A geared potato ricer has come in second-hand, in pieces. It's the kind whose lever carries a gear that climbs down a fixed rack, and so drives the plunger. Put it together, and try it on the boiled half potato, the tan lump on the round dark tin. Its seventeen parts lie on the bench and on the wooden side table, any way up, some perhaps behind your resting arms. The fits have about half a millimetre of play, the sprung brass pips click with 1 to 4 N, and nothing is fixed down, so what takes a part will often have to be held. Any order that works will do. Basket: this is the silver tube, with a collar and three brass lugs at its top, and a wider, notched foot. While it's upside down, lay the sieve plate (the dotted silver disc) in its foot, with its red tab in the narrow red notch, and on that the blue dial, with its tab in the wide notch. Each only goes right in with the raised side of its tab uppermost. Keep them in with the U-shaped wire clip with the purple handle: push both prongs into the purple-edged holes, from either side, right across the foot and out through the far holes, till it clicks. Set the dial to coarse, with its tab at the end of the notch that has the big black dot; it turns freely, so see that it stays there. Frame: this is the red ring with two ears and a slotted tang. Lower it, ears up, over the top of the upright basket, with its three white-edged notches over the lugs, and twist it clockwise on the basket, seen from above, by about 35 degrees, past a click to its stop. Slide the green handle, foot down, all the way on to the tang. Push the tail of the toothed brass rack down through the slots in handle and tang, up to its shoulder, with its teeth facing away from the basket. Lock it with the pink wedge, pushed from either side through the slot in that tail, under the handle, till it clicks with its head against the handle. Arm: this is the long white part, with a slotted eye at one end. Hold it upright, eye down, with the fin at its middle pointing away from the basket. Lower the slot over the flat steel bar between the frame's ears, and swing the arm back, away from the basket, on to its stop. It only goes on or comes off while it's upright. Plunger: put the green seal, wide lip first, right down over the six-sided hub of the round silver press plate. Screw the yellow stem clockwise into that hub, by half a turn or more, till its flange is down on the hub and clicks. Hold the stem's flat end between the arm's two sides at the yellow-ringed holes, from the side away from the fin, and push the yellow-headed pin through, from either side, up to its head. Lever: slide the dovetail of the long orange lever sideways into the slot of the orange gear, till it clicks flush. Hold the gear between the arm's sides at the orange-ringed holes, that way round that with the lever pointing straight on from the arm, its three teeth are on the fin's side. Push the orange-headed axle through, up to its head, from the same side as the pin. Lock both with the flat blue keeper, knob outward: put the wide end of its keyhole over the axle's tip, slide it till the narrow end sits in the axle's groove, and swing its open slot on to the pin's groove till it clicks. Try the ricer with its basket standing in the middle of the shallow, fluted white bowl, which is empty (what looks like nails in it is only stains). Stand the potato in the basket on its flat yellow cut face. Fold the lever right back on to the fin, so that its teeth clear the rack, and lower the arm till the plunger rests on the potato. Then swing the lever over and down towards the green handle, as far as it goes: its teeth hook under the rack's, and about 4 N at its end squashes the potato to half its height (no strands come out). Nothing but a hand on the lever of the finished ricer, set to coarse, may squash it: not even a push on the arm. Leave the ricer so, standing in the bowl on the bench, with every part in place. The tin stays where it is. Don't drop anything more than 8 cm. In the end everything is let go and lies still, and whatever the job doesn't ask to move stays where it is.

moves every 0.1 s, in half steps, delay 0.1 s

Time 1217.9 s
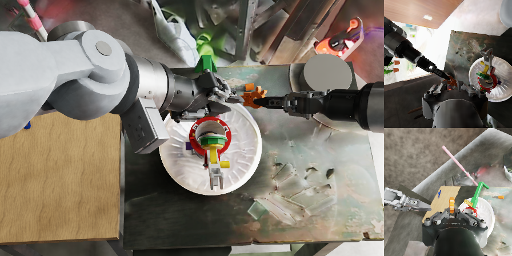C564 R526675347422552534562565543012e633584264 L517666339565571528434570473027e414557270

L481514506482468486500
L479514507482468486500
L481514506482468486500
L481516508482468484500
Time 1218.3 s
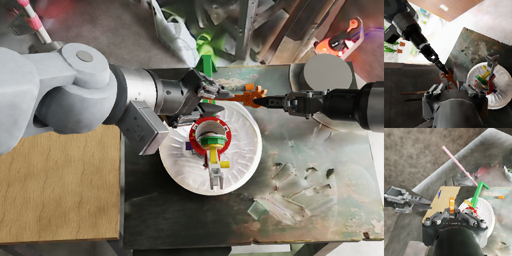C564 R526675347422552534562565543012e633584264 L514668341565568534451572451027e408560269

L483516506482470484500e464532502
L481516506482470484500e464536502
L485514506482472482500
L487514506482472480500
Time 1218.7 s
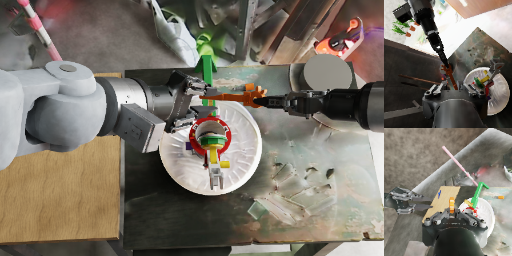C564 R526675347422552534562565543012e633584264 L511670343566564540473570433027e402566269

L485518506482470480500
L484518504482470482500
L497522506488482487500
L509522509493492495500
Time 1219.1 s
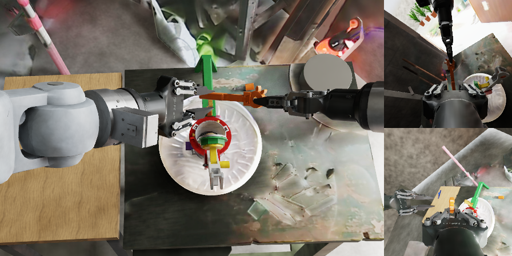C564 R526675347422552534562565543012e633584264 L509672345565560546495564423027e398571271

L511520511496494496500
L508514513
L505514509498496498500
L505510509
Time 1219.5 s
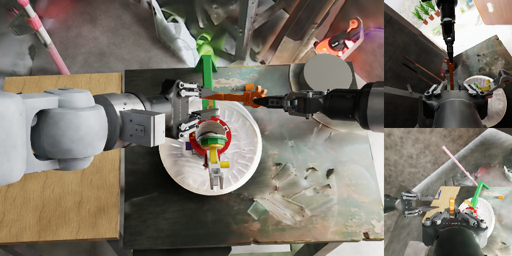C564 R526675347422552534562565543012e633584264 L511675346566559547500562422027e400573274

L503512510498498498500
L503512510
L503510510498496498500
L503506506
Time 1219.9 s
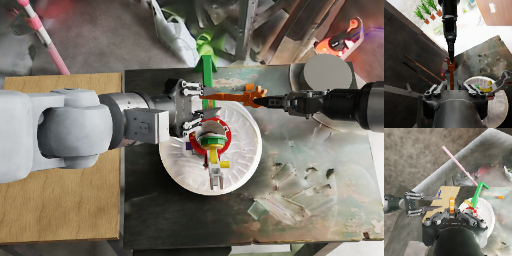C564 R526675347422552534562565543012e633584264 L513677348566559547502561421027e401574277

L500506504
L498504502
L496504502
L496504502
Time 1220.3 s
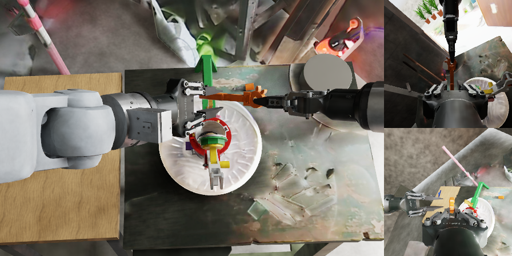C564 R526675347422552534562565543012e633584264 L513677348566559547502561421027e401574278

L498502502
L498502502
L498502502
L498502502
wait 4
L509512507498502502500
L518520514
L516516514498502500500
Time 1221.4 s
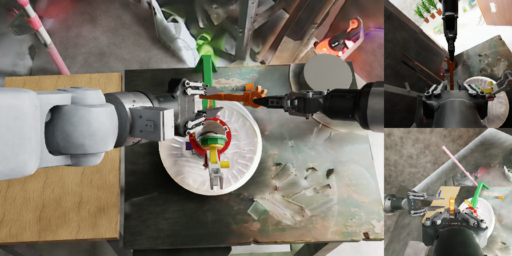C564 R526675347422552534562565543012e633584264 L514680349565561546501560420027e403574280

L514510513
L513508511
L513508509
L509504505
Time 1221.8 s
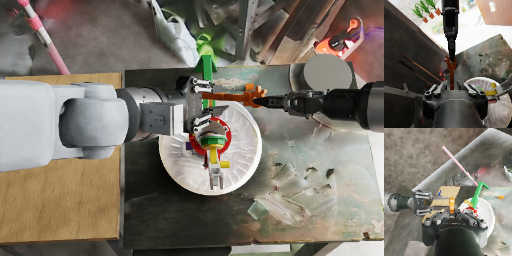C564 R526675347422552534562565543012e633584264 L517682351565561545500559420027e406575284

L507504505
L509504505
L509506505
L509504505
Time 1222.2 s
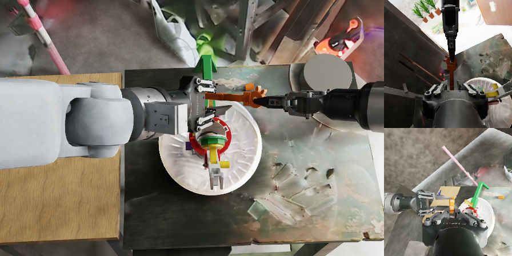C564 R526675347422552534562565543012e633584264 L518683352565561545500559420027e408576286

L507502505
L507502505
L504500504
hold
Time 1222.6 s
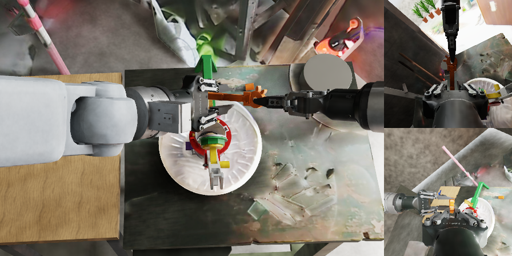C564 R526675347422552534562565543012e633584264 L519684353565561545500559420027e409576287

L502496500498500500473
L502496500498500500473
L502496502500500500482
L502498500502500498490
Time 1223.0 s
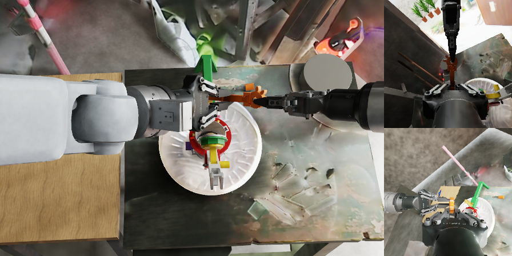C564 R526675347422552534562565543012e633584264 L519684353565562545500558419012e409576287

L502496500502500498490
L502498500500500500490
hold
hold
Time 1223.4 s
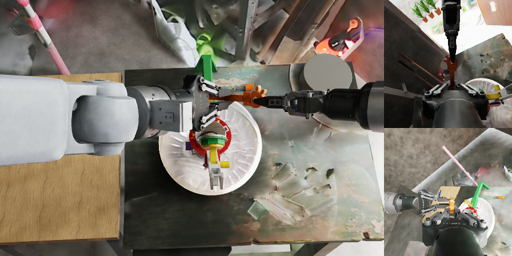C564 R526675347422552534562565543012e633584264 L519684353565561545501559419012e409576287

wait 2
R500500500502500500514
R500500500502500500511
R500502500500500500509
hold
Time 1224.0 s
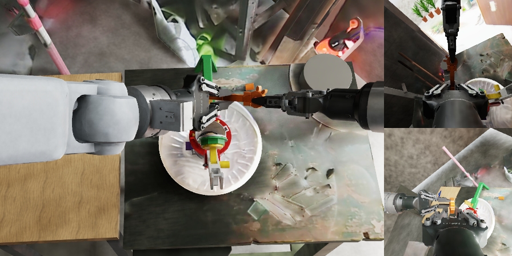C564 R526674347422551535562565544021e634584264 L519684353565561545500559419012e410576287

hold
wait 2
R519490492
R534478484
R557476485501498494500
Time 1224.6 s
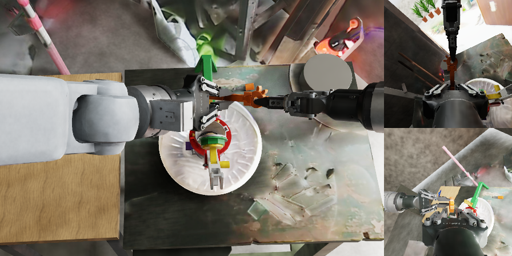C564 R530673346422552535562565544021e635584261 L519684353565561545500559419012e410576287

R567482488505494489500
R552486498505496493500e526510461
R548510517507492489500e511514491
R549530526510486483500
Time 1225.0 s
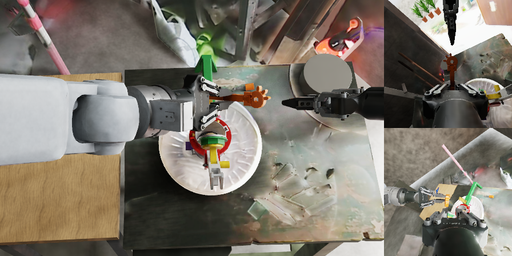C564 R540672344424556532564559550021e639584255 L519684353565561545500559419012e409576287

R546530531510488483500
R542534529508486483500 L500470496493496489490
R544542531510482479500 L499440492486492480490
R542540531508486481500 L498438496486494482490
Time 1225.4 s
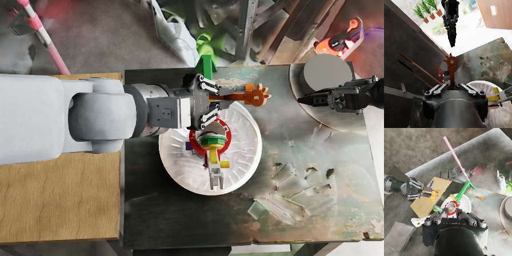C564 R549679350428564527564546561021e636584260 L519678352568559544507554416012e406576284

R536538534508486483506 L499440488484494482490
R535546538510482481506 L498434484482492480490
R530540533508484483500 L498442486486494484490
R522542536508482483500 L498446480486494484490e457522463
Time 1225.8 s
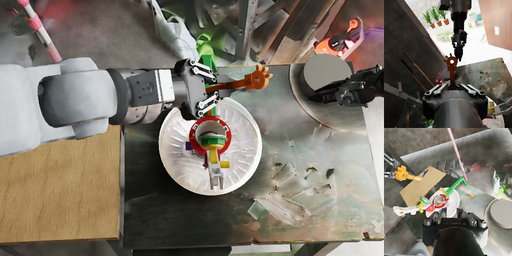C564 R555686356433571523561534571027e631585268 L519666349574554540517543411012e398578276

R519550542510478481500e470522552 L497442470479492478490e449530458
R514542535506484483500e477522543 L499452474484496482490
R502540538506484485500 L497458470484496484490
R497548543508476481500 L496454462478494480490
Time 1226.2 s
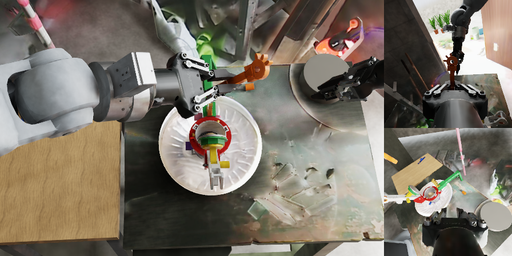C564 R558695363440577519555523580027e625588277 L519656344579549537526528407012e390582268

R494540535506480485500 L496462468484496484490
R488538538507482487500 L496470466484496486490
R483546542508478485500 L495470456478496482490
R478544537504480485500 L497474460482498486490
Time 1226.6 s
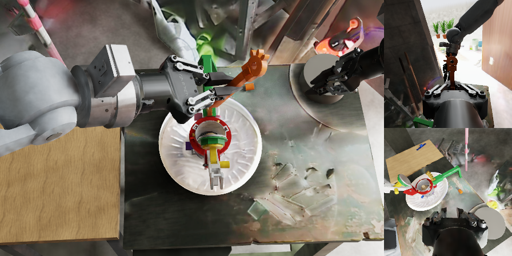C564 R555704370446583514543513589027e615592287 L518648336584543533531511406012e384587261

R476542537505480487500e453540544 L498482462482498486490
R471544542506478485500e447548546 L497484454480498484490
R464544538505480487500 L495488456480498484490
R458540539505478487500 L497494456480498486490
